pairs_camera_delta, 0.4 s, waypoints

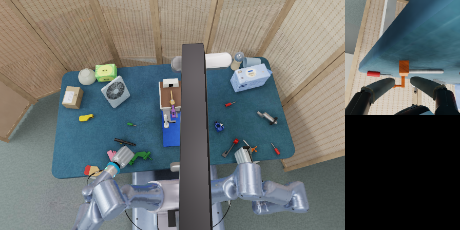R 423 216 1228, 68 -16 72, -57 -72 38, 21, tips 3 76 130, 5 122 137, -7 87 84, -25 86 81, -44 91 80. L -258 250 1240, -12 31 94, 63 -71 32, 23, tips -1 70 135, 1 118 143, 11 83 87, 29 84 82, 48 90 80. Camera 1253, -1 -37 -93

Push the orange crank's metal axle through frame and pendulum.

R: position x=+0 y=+0 z=+0 rotation rx=+0.0 ry=-0.1 rz=+0.1 grip=+6 index index_x=+0 index_y=+0 index_z=+0 ring ring_x=+0 ring_y=+0 ring_z=+0 | L: position x=+2 y=-10 z=-26 rotation rx=+0.1 ry=+0.2 rz=+0.0 grip=-23 index index_x=+0 index_y=-1 index_z=+0 middle middle_x=+0 middle_y=+0 middle_z=+0
